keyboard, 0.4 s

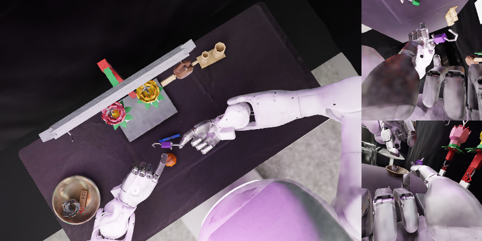R 4 863 -12, -78 -41 -47, 14 -85 52, 10, tips -46 -84 191, -44 -103 192, -27 -77 97, -7 -80 91, 11 -88 81. L -59 825 -65, 39 66 64, 15 -73 66, 34, tips -50 74 194, -49 117 195, -27 77 97, -6 80 92, 12 87 83. Camera 1045, 0 100 8, 100 0 0

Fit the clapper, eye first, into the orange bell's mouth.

R> a2 f1 s7 k4 x10 L> x1
